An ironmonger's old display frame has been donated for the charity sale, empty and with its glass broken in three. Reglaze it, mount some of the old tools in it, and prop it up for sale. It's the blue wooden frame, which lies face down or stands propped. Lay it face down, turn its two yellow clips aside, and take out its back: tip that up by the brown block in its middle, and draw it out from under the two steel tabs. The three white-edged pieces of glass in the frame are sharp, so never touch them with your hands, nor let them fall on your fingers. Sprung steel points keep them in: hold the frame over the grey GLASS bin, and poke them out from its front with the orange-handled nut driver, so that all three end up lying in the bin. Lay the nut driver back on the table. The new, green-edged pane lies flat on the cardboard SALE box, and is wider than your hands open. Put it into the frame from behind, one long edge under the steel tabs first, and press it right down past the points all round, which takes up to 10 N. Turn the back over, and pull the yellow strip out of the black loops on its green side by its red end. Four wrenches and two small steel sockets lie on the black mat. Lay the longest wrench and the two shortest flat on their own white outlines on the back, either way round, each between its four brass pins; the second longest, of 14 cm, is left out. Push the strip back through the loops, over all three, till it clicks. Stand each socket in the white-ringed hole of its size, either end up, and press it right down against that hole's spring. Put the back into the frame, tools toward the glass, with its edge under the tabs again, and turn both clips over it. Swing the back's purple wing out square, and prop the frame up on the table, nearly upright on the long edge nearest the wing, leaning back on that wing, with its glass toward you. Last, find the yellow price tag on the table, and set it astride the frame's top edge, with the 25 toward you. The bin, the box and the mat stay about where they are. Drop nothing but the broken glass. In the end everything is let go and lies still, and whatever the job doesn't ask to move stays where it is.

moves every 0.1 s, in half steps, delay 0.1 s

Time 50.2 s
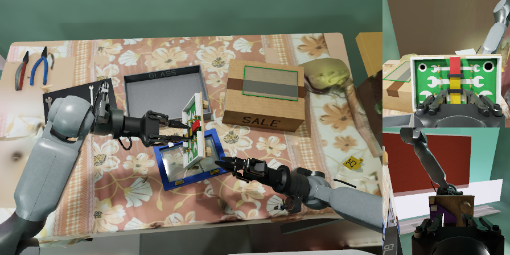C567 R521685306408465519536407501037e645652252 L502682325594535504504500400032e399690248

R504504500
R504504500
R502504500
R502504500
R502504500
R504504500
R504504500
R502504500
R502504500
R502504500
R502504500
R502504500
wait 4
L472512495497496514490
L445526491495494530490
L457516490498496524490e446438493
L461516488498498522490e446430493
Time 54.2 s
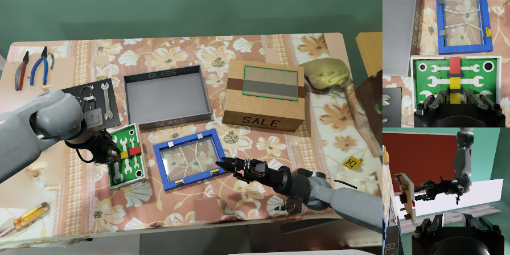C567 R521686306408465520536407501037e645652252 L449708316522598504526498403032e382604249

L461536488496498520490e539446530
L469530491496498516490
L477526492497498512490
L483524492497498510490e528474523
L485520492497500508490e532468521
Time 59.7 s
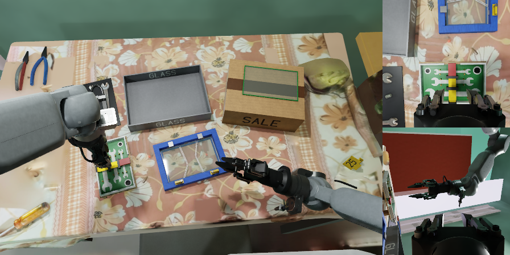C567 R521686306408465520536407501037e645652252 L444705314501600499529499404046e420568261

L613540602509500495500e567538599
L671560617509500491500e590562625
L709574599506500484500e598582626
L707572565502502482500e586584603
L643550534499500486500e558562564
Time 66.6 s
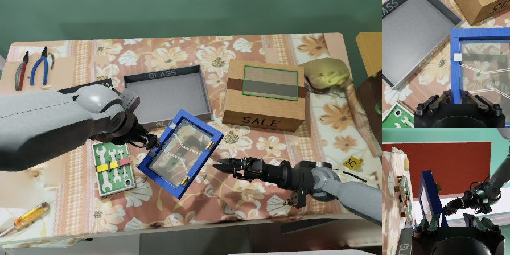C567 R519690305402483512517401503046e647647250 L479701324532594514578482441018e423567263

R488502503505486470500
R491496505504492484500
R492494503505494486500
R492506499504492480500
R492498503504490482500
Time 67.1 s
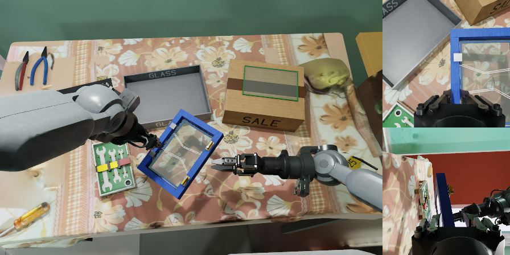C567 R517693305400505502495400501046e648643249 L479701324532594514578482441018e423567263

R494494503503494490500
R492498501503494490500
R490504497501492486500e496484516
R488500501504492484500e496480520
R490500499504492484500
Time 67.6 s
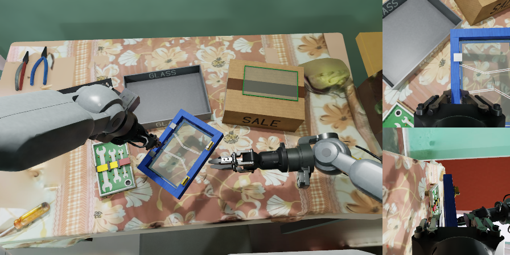C567 R516695306402518497482402499046e647641250 L479701324532594514578482441018e423567263

R492496499503494492500
R494494497
R496498498
hold
R498500498
R498500498
R498500498
R496500496
R496500496
hold
R486504499
R476508498
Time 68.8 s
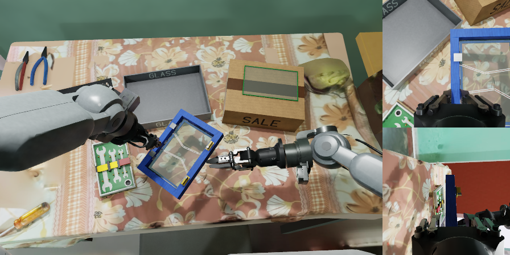C567 R514695306403523494477403496046e647640252 L479701324532594514578482441018e423567263

R472508497
R478506496
R482506496
R486506497
R486504497e494490518
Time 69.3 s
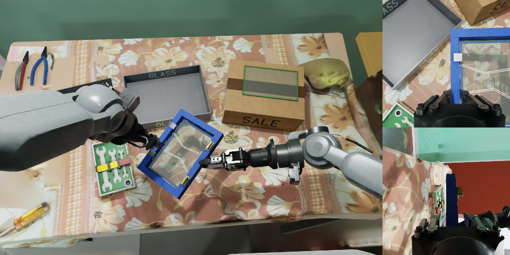C567 R510696306403523494477403496046e645640256 L479701324532594514578482441018e423567263

R488504499e494486518
R488502499
R488500501
R492500501
R496500500
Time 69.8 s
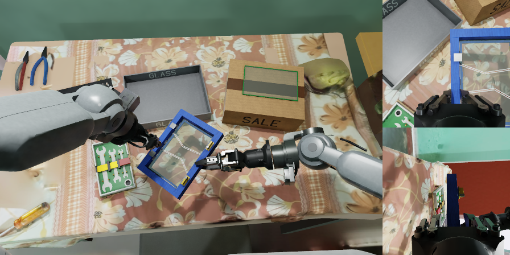C567 R507697305403523494477403496046e644639259 L479701324532594514578482441018e423567263

hold
hold
hold
R498500500500500500460
R498500500500500500460
R498500500500500500465
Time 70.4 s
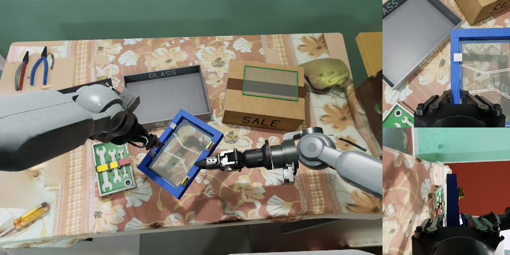C567 R507697305403523494477403496030e644639259 L479701324532594514578482441018e423567263

R500500500500500500478
R500500500500500500477
R500500500500500500477
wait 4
L500500500500500500533
L500500500500500500533
L500500500500500500528
R498492502 L500502498500500500510
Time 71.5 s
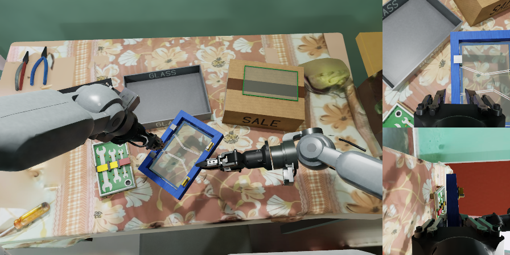C567 R507698305403524494476403497024e644639259 L479701324533593514578482441044e423567263

R498492502
R498494502
R498494502
R498494502
R498494502 L493482493
R498494502 L485460492
R500494502 L458432494e512458437
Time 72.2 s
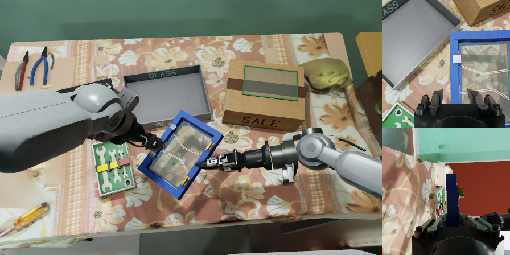C567 R507698305403523494477403497024e644639259 L479698324533593514578482441049e423566261

R500496502 L434418496e516452423
L447448503
L479482506
hold
hold
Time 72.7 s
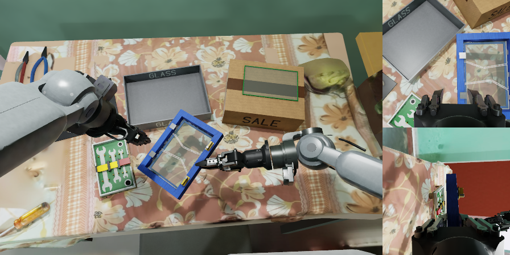C567 R507697305403523494477403496024e644639259 L470687323533593515578482441049e423560250

hold
L502502496500502500500e498502502
L513504493498508496500e487508507
L527504487497514490500e469520513
L540506484497520486500e452534517
L548504481498524480500e438546520
L553500477496528476500e428558521
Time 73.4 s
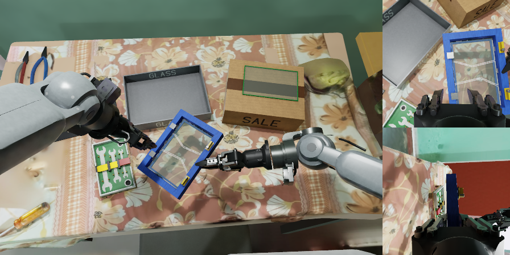C567 R507697305403523494477403496024e644639259 L476688320541591509569475432049e416565252

L549494477499530474500e420570518
L540490478501530472500e414582512
L528488479503528470500e411594503
L512488483507526473500e412602491
L495488487509524475500e416608480
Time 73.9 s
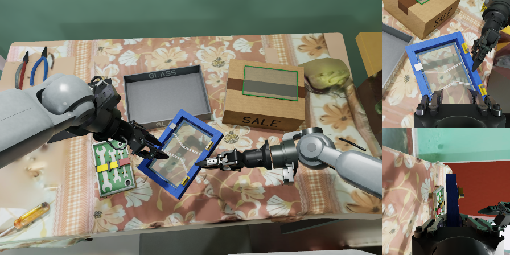C567 R507697305403523494477403496024e644639259 L485686313561579495541463417049e396584254

L475490493510520477500e421612468
L452500499512514481500e428614453
L434508499514508485500e438610440
L416518498513504491500e447606428
L400526496510498497500e458598419
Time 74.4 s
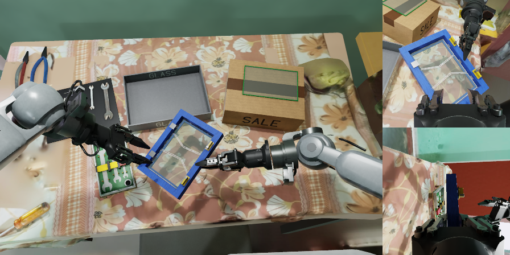C567 R507697305403523494477403496024e644639259 L474687310571570492522467408049e378612243

L388534493508494501500e468588414
L381540486507490507500e479576411
L377542480503488510500e487564410
L382540470501486512500e494552415
L387540467499486512500e500540420
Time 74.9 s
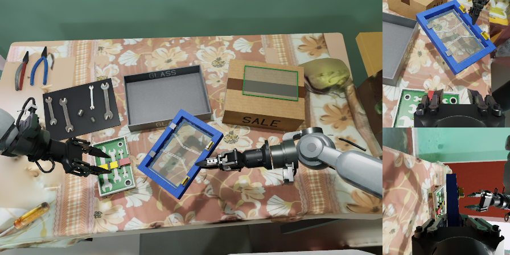C567 R507697305403523494477403496024e644639259 L444696305567574500528475407049e371632222

L401536464497486512500e503528430
L417528468497488510500e505520444
L438520472497492508500e504514458
L463512484497494506500e502508476
L484504494e501504492
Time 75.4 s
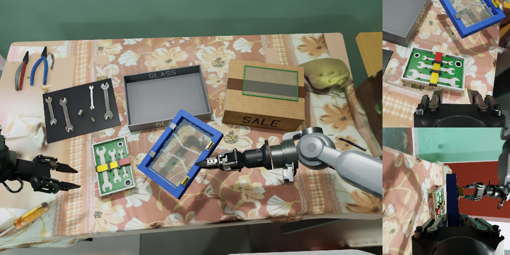C567 R507697305403523494477403496024e644639259 L424703297560580504539476411049e372638207

L494500499
hold
hold
hold
hold
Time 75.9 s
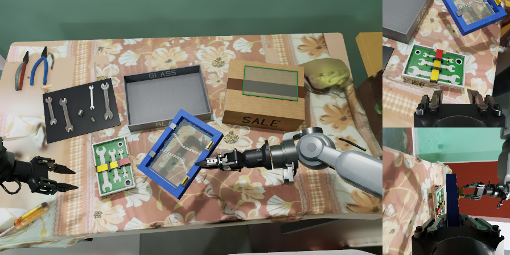C567 R507697305403523494477403496024e644639259 L423704297559580505540476411049e372639206

L496506498e500500498
L485518492500496504500e501500490
L467534485497492512500e502496480
L454546473496490518500e505492472
L441554464496490522500e506486464
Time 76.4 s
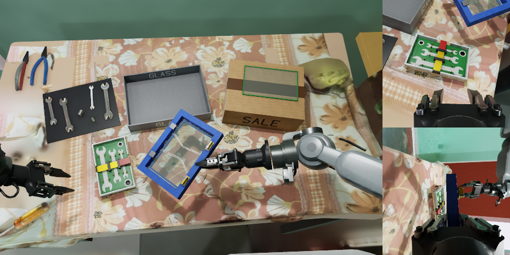C567 R507697305403523494477403496024e644639259 L417708295554584506545477414049e372638203

L428556455493488525500e508478461
L419550450493490529500e508468463
L413542447493492531500e510460465
L411532447493494533500e509456471
L416520452493496531500e508454477
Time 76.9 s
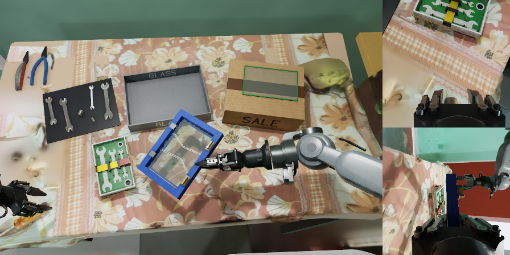C567 R507697305403523494477403496024e644639259 L396721284531595506558486419049e374631194

L430510459493498527500e508458485
L447504471496500522500e507466491
L470502483497500514500e504478496
L491502493497500506500e502490500
hold
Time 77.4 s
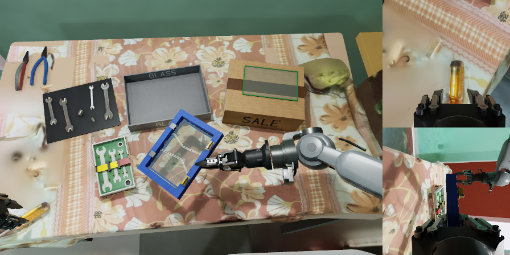C567 R507697305403523494477403496024e644639259 L382723276512599502561494421049e376623191

hold
hold
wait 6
L502512498500502500500
L502520498500504500500
L505524494
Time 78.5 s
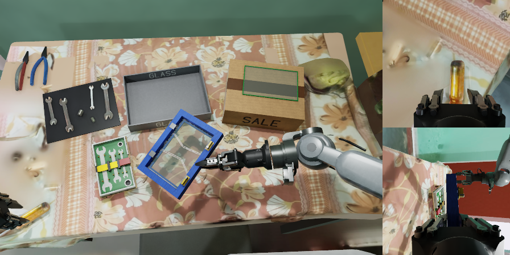C567 R507697305403523494477403496024e644639259 L382724276511599502560495421049e376623191

L502520496
L502516496500502500500
L502514498
L504516496500504500500
L504516496
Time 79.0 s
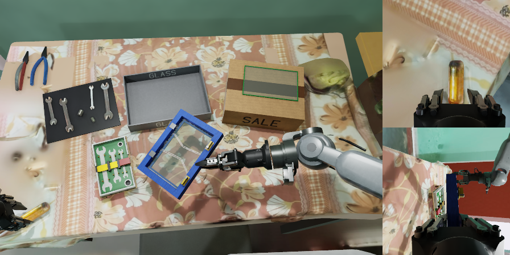C567 R507697305403523494477403496024e644639259 L383728276511599502559495419049e375623192

L502510496
L502504498
hold
hold
hold
L500502500500500498460
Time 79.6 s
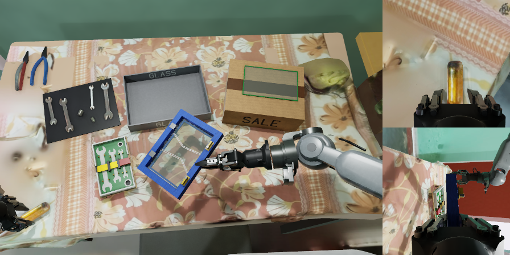C567 R507697305403523494477403496024e644639259 L383730275511599502558495419049e375623193

L500502500500500498460
L496500500500500500461
L496500500500500500472
L498500500500500500472
L498500500500500500472
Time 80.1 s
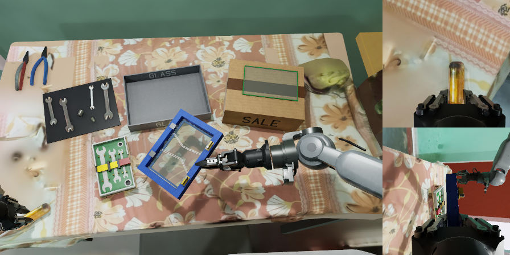C567 R507697305403523494477403496024e644639259 L384730275512599502558494419029e375623192

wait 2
L496484500
L496470500
L496434502
L498410502
L497392506
L497388506
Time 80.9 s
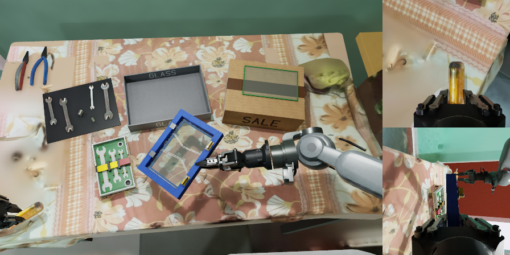C567 R507697305403523494477403496024e644639259 L384717274513599500557493418029e376622190

L514402523e504474504
L532422537e495476526
L544434539
L544434541
L544432543
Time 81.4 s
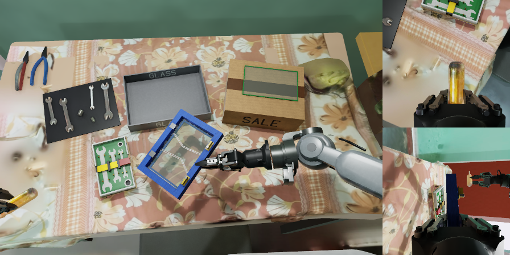C567 R507697305403523494477403496024e644639259 L390695281512599501558494419029e376618192

L542432540
L524460524e517412530
L497486510e511450513
L494500499
L496496502
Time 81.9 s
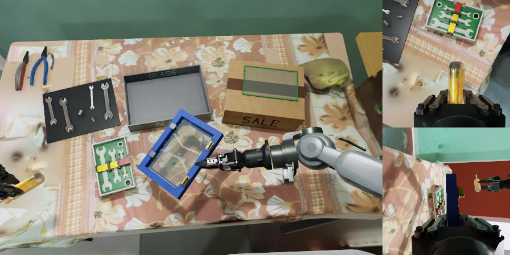C567 R507697305403523494477403496024e644639259 L397686287512599501557494418029e377606199

L498496502
L496496500
L496498500
L496498500
L498496502
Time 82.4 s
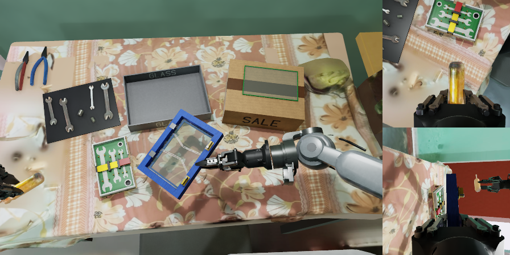C567 R507697305403523494477403496024e644639259 L397686287512599501557494418029e377606199

L498496502
L498496502
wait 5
R498484516504514502490
R499470530508528505490
R501460532510532505490
R501460530508532505490
R499460530510532505490
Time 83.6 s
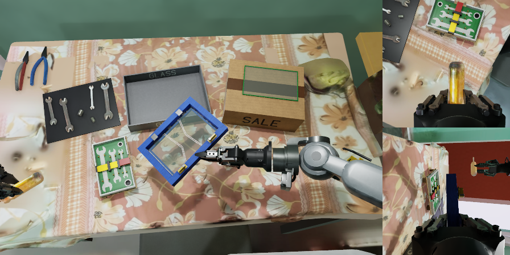C567 R506692312403520513479402495024e646638253 L397685287512599502558494418029e377606199

R499462528510532505490
R499462528508532505490
R499462528508532505490
R497462528510532505490
R495462526510530505490
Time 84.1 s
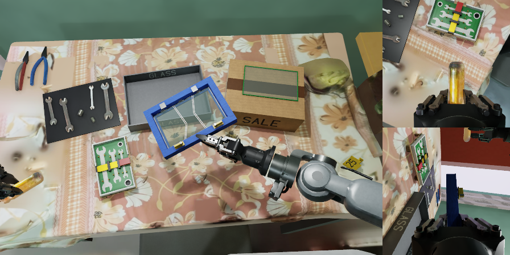C567 R506682322411514544482402493024e648638247 L397685287512599502558494418029e377606199

R493478507486518515490
R491492493465508525490
R495500493451506531490
R494498495444506537490
R494496495438508540490
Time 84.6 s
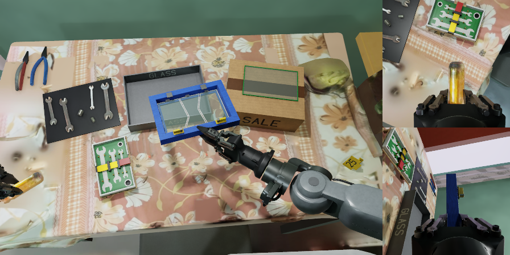C567 R506678325417511554501402522024e648639248 L397685287512599502558494418029e377606199

R496496496433508544490
R495496493429508547490
R496498496425510549490
R497498494421510550490
R495496491420508552490
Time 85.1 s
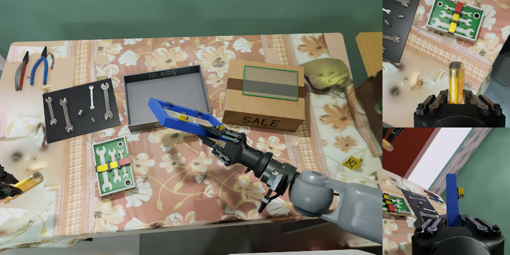C567 R506678326418512555541446573024e648639248 L397685287512599502558494418029e377606199

R495494493420510552490
R496494496420510552490
R495492493422508553490
R496492496422510553490
R498492498427510549490
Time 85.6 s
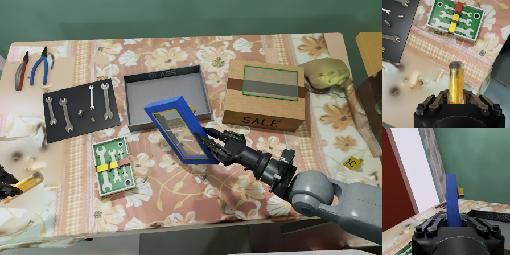C567 R506678326417514554556532577024e648640247 L397685287512599502558494418029e377606199

R498490496431510547490
R496490496437508544490
R496492496444506541490
R496492496452506535490
R498492498457506530490
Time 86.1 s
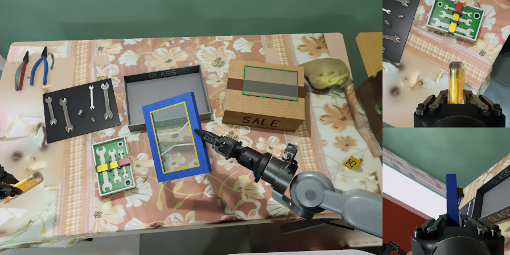C567 R507679327417515554537586534024e648640247 L397685287512599502558494418029e377606199

R496492496478502516490
R498488498497500506490
R498490498
R498490498
R498490498
R498490498
R498490498
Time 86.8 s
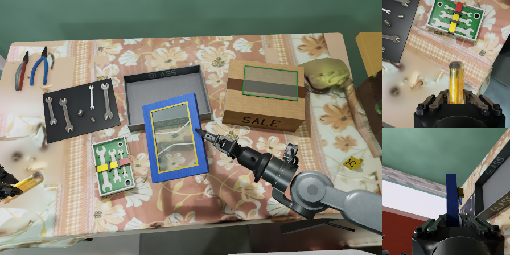C567 R507679327417515553530593520024e649640246 L397685287512599502558494418029e377606199

R498492498
R498496500
hold
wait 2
R499504514e497506514
R495520556500508502490e486518545
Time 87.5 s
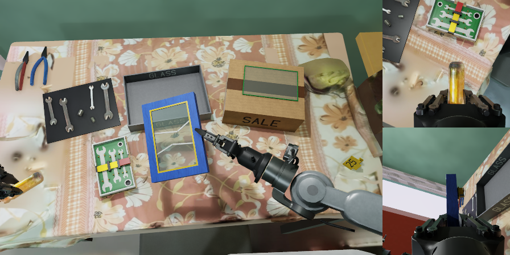C567 R507678327417514553529594521024e648641248 L397685287512599502558494418029e377606199

R487542607496518504490e466540583
R472560646493524507490e442562615
R456572662491528511490e421582627
R440580661487530513490e401594623
R432582644484530515490e389600606
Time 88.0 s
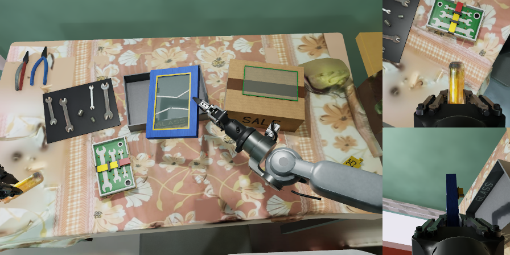C567 R505691360430513570527596510024e637653267 L397685287512599502558494418029e377606199

R430580616484528515490e387596581
R440570582487524513490e402578557
R453546544489514507490e434550534
R471516513496504504490e469522513
R488498503
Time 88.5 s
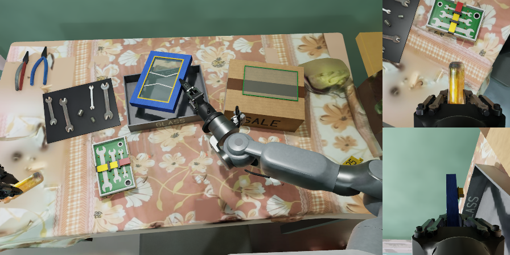C567 R494707382444516582519598494024e616670283 L397685287512599502558494418029e377606199

R498496502
R498496502
R498496500
R498496500
R498496500
R498496500
R498496500
R498496500
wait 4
L516502520507502495490e493516505
L561506572522506476490e480558516
L618498632543512454490e466608537
L658472668554516439490e468636559
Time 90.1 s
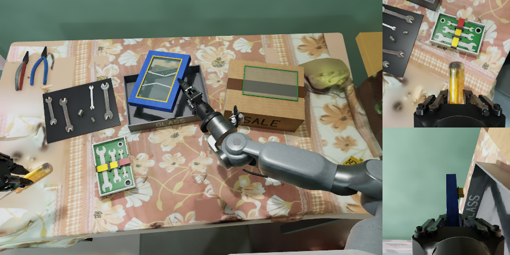C567 R493707382444515582518598494024e615671284 L405685298524596512555497416029e375613202

L674436670554514437490e478634578
L655420642546512444490e490612579
L604434589532508463490e498568556
L540470538514502485490e502526524
L509494509
